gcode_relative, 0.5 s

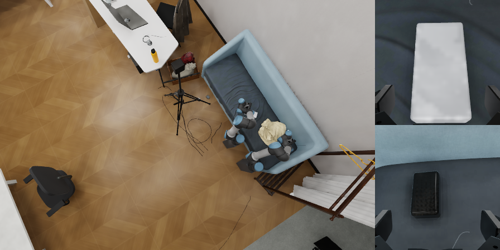R 558 -213 589, 6 -60 -80, -100 -2 -6, 85. L 374 479 599, 39 -50 -78, -79 -61 0, 85. Camera -713 368 3077, 9 15 -98, 86 -52 0

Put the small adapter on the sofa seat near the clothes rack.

T1 G91 G1 X0.2 Y0.4 Z-0.2 A0.0 B-0.2 C0.0 S85.0
T2 G91 G1 X0.0 Y0.0 Z0.0 A0.0 B0.0 C0.0 S85.0
